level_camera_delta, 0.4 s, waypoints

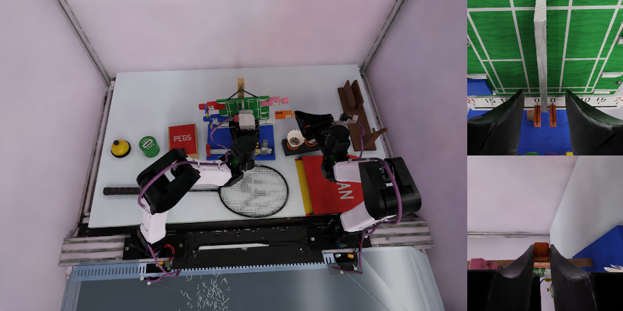R 217 809 588, -28 8 96, 12 99 -5, 16. L 26 812 567, 1 1 100, 100 -8 -1, 43. Camera 978, -1 88 47, 100 2 0

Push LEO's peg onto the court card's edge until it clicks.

R493484495507497501484 L499490500502499497501
